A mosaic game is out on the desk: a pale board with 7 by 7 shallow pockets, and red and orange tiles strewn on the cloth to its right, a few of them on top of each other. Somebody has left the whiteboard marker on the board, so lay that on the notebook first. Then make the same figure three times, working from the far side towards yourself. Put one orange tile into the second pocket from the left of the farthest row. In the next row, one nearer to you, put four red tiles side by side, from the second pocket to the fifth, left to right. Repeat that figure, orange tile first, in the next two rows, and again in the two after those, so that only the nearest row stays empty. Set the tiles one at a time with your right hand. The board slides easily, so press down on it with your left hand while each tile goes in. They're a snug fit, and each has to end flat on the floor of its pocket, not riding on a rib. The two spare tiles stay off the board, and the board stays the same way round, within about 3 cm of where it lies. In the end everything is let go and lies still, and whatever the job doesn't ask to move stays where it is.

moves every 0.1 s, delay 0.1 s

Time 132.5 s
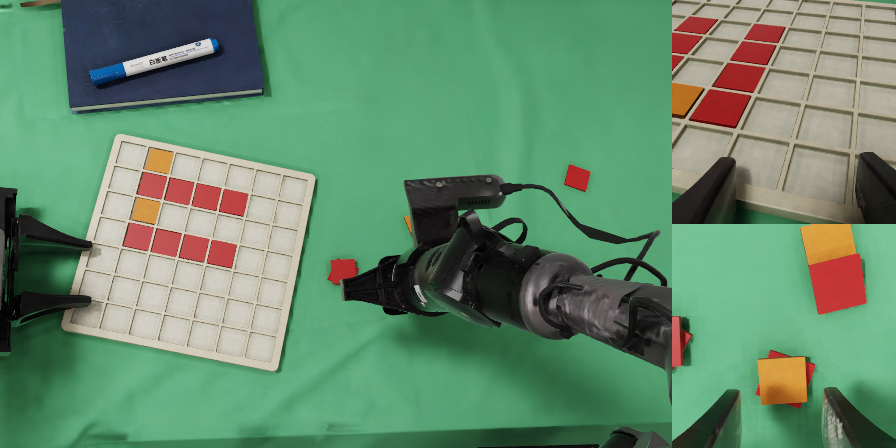C571 R542709304499597522599498513035 L461714305594534506507499400050

R500503501 L476551501498500524500
R500502500 L477551500498500524500
R500502500 L477550501498499524500
R500502500 L477550501498500524500
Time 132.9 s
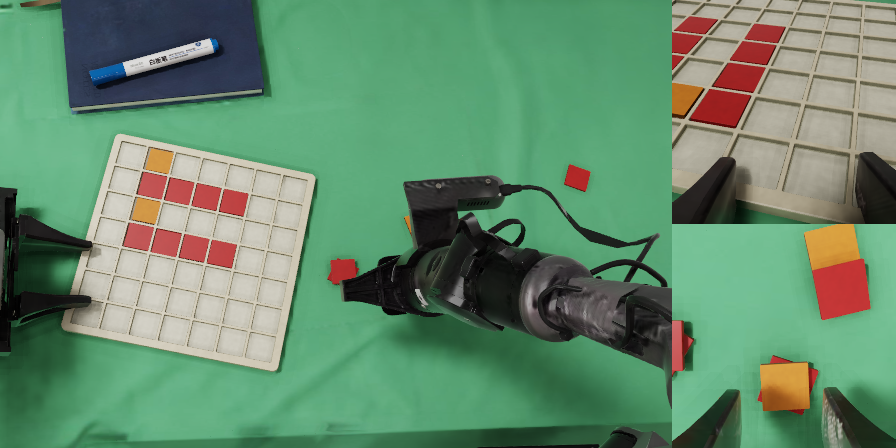C571 R542709304498597523599498513035 L461714305594534506507499400050

L477550501498500524500
L477550501498499524500
L477550501498500524500
L477550501498500524500
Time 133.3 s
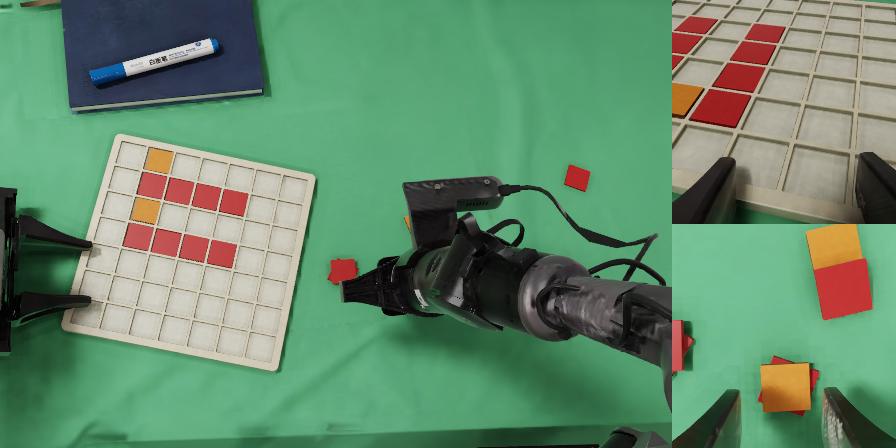C571 R542710304498597523599499514035 L461714305594534506507499400050

L477550501498499524500
R501508497499499500500 L477550501498499524500
R502516494499498500500 L477550500498500524500
R502516495 L477550501498500524500
R501511498 L477550501498499524500
R500506501 L477550501498499524500
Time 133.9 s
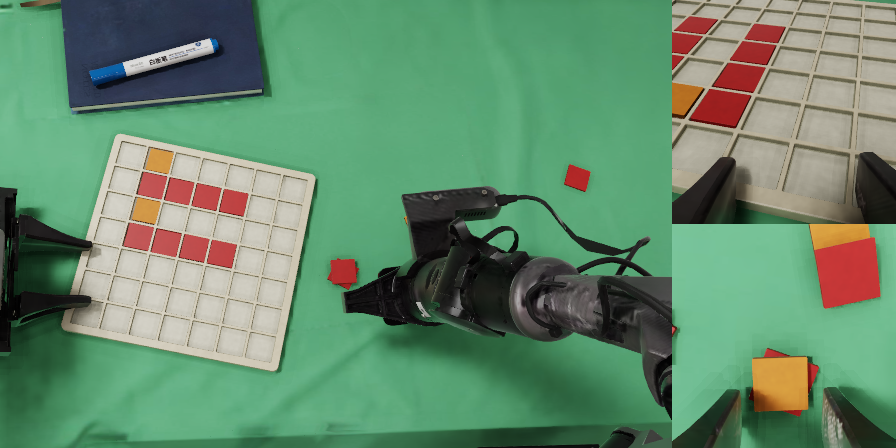C571 R543715303498598522599498516035 L461714305594534506507499400050

R499503501 L477550501498500524500
L477550501498500524500
R500501499 L477550501498499524500
L477550501498499524500
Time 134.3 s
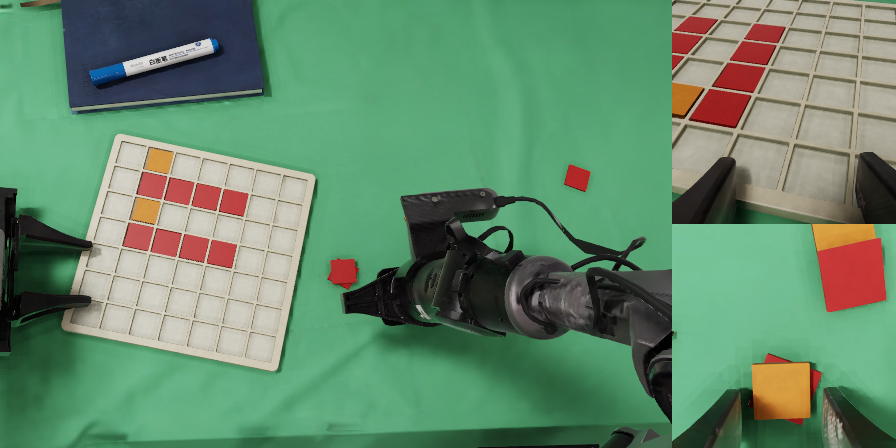C571 R542715303498597522599499515035 L461714305594534506507499400050

L477550501498500524500
R500500499500499500484 L477550501498500524500
R500500499500500500484 L477550501498499524500
R500500500500500500492 L477550501498499524500
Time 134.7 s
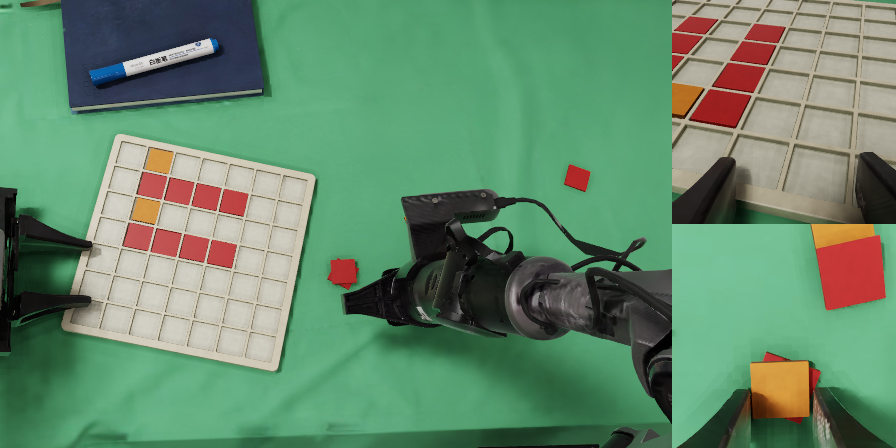C571 R543716303498597522599499515025 L461714305594534506507499400050

L477550501498500524500
L477550501498500524500
L477550501498499524500
R500500500500500500506 L477550501498499524500
L477550500498500524500
L477550501498500524500
L477550501498500524500
L477550501498499524500
L477550501498499524500
L477550501498500524500
L477550501498500524500
R500494500 L477550501498499524500
R500487500 L477550501498499524500
R487481501500501501490 L477550501498500524500
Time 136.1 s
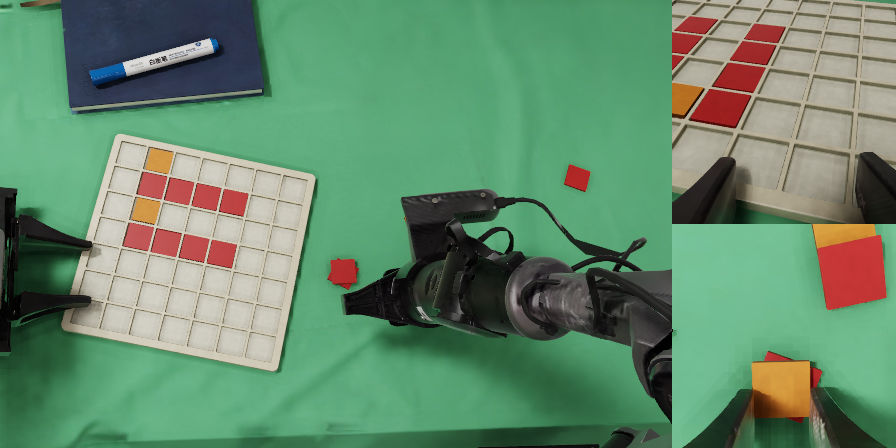C571 R542715303497597522599499516023 L461714305594534506507499400050

R474478503 L477550500498500524500
R449479505497505503504 L477550501498499524500
R432481506494508504500 L477550501498500524500
R421486504491511505500 L477550500498500524500
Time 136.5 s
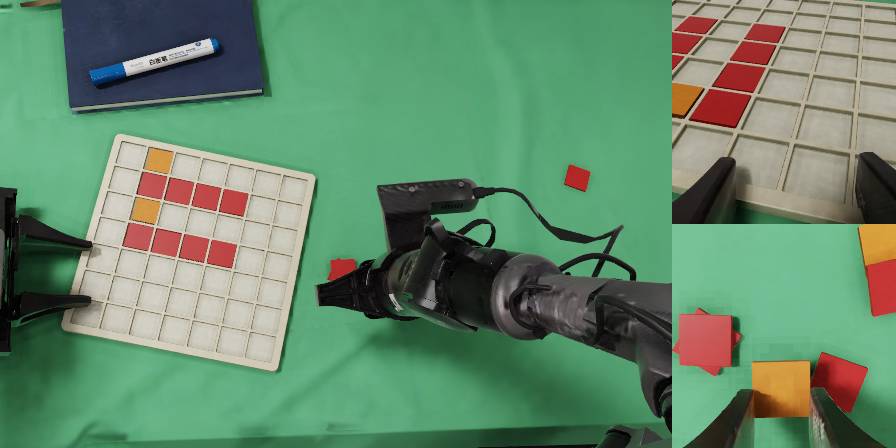C571 R533709304497598521599500513023 L461714305594534506507499400050

R419491501488513506500 L477550501498499524500
R418494500487515506490 L477550501498500524500
R418496500487516506490 L477550501498500524500
R417498499487516506504 L477550501498499524500
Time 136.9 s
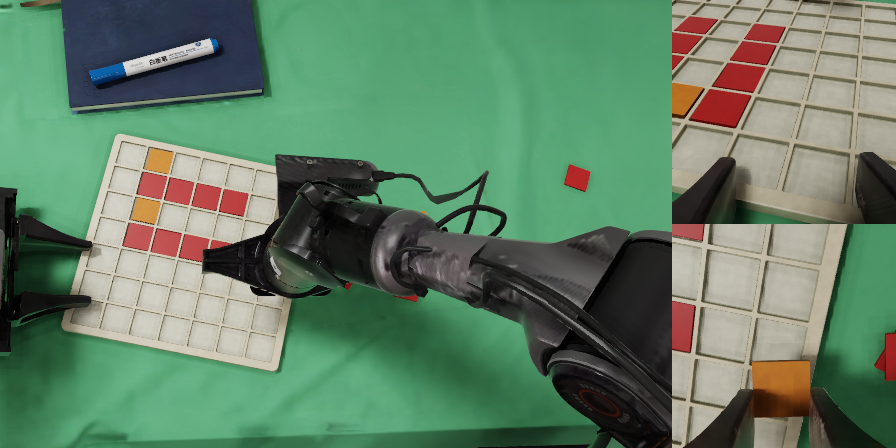C571 R506708305493599511600507500023 L461714305594534506507499400050

R418499499487515506500 L477550501498499524500
R425500498489512505500 L477550501498500524500
R433501498491509504490 L477550500498500524500
R450503497494506502490 L477550501498499524500
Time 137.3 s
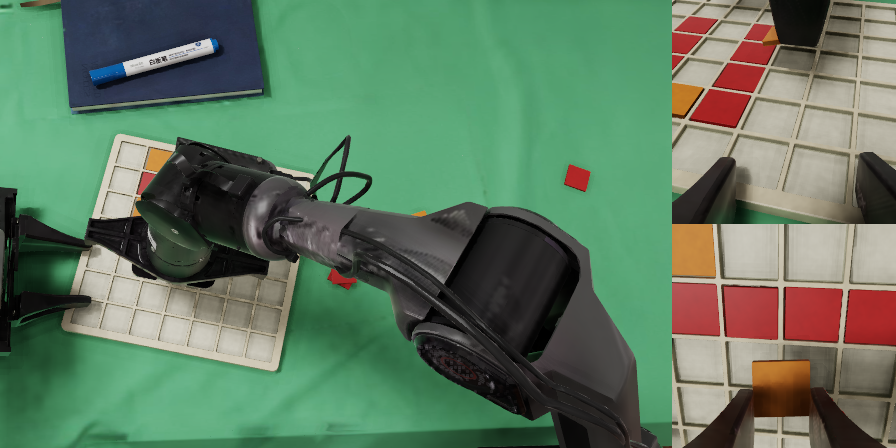C571 R477710305488599499598511483023 L461714305594534506507499400050

R463505497497503501504 L477550501498499524500
R478507498 L477550500498500524500
R486508499498501500490 L477550500498500524500
R494505501 L477550501498499524500
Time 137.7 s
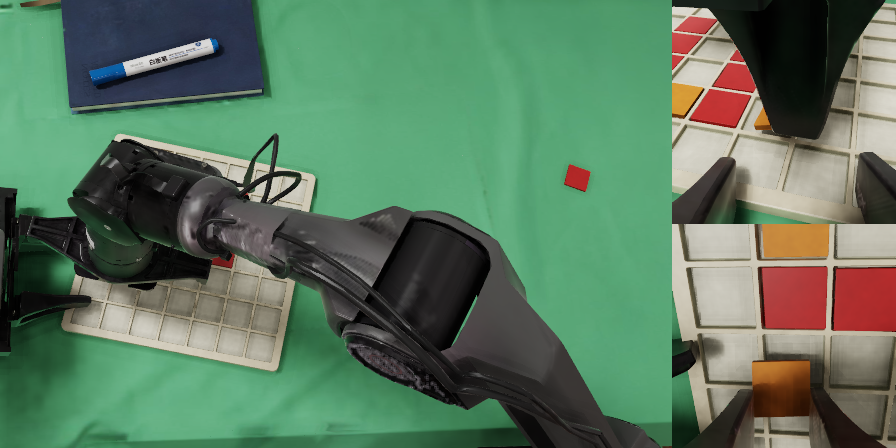C571 R468714305489599498598511481023 L461714305594534506507499400050

R498502502499501501504 L477550501498500524500
R504502502 L477550501498500524500
R508502502 L477550501498499524500
R511502504499501501490 L477550501498499524500
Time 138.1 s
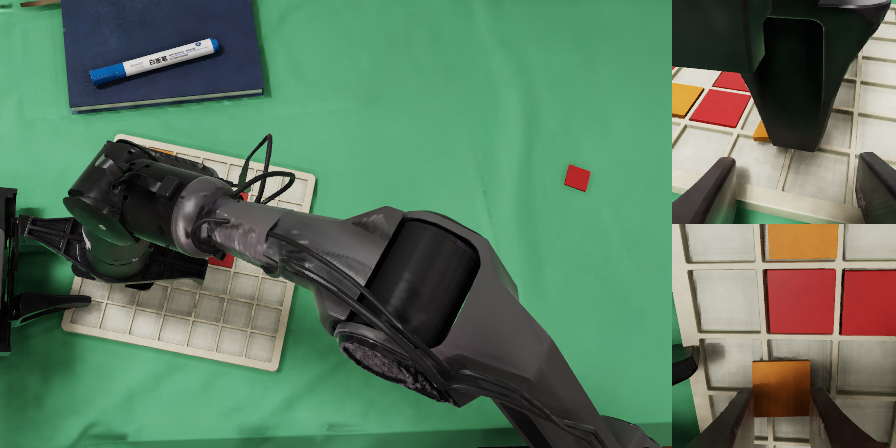C571 R468714305488599498598511481023 L461714305594534506507499400050

R515502505 L477550501498500524500
R513502504499500499504 L477550500498500524500
R509502503 L477550501498499524500
R506501503500500499490 L477550501498499524500
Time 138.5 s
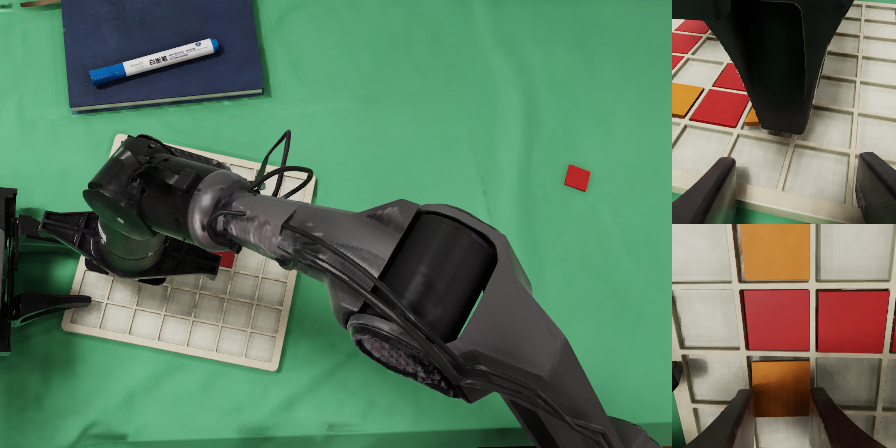C571 R471714307487599498597512480023 L461714305594534506507499400050

R505501505 L477550501498500524500
R505502505504501496504 L477550501498500524500
R506503505507501494500 L477550501498500524500
R505502504506501494490 L477550501498499524500
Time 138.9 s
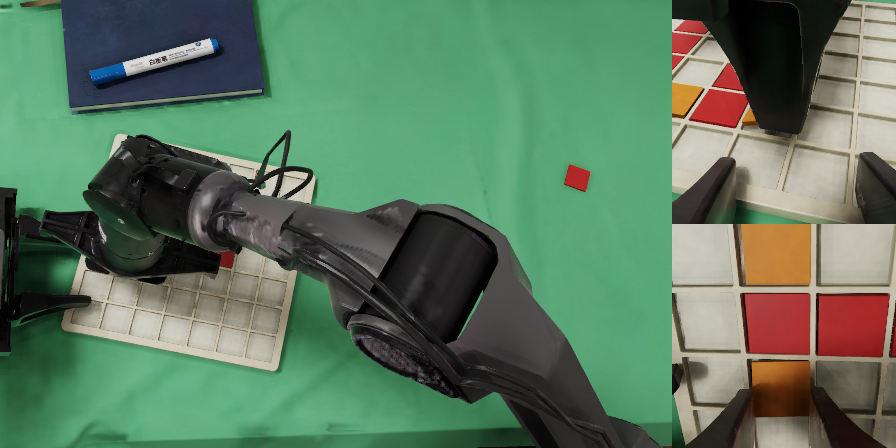C571 R471714307488599499597511481023 L461714305594534507507499400050

R505502505504501496490 L477550501498499524500
R504501504501501498504 L477550501498500524500
R504501504 L477550500498500524500
R504501504500501498490 L477550501498499524500
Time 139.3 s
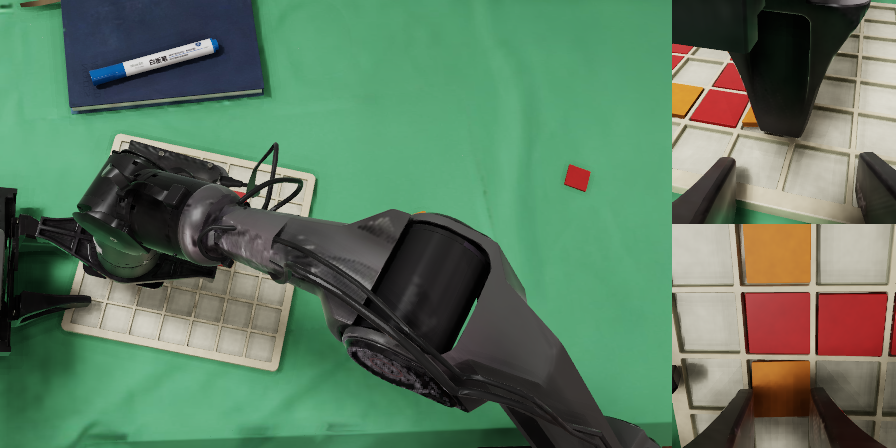C571 R471714307491599504598510481023 L461714305594534507507499400050

R504501504 L477550501498500524500
R504501504500500499504 L477550500498500524500
R504501504 L477550501498499524500
R504501504500500499490 L477550501498499524500
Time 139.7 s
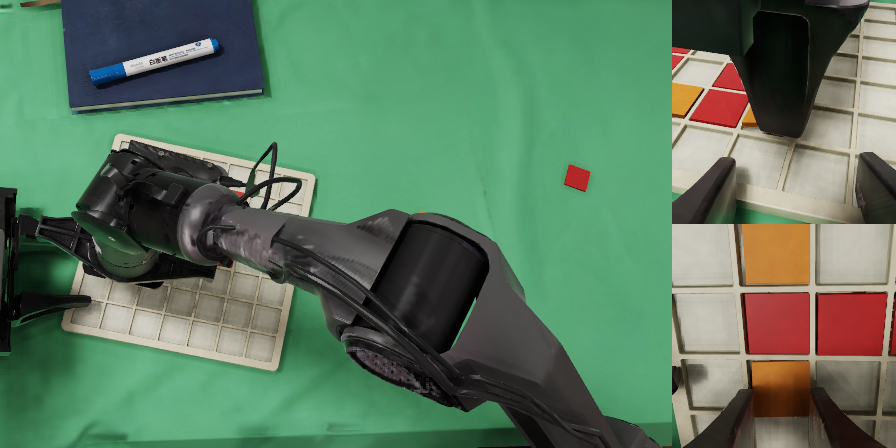C571 R471714307491600503598510481023 L461714305594534507507499400050

R504501504 L477550500498500524500
R504501503500501499514 L477550500498500524500
R504501503500501499512 L477550501498500524500
R503500502500500499507 L477550501498500524500
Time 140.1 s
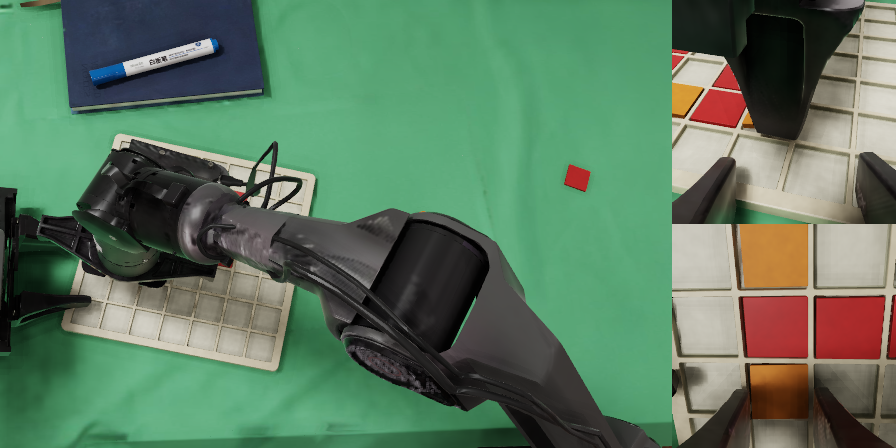C571 R472715308492600504598509480031 L461714305594534507507499400050

R496498495 L477549501498499524500
R495497495 L477550500498500524500
R495497495 L477550500498500524500
R494492495 L477550500498500524500
R494486496 L477550500498500524500
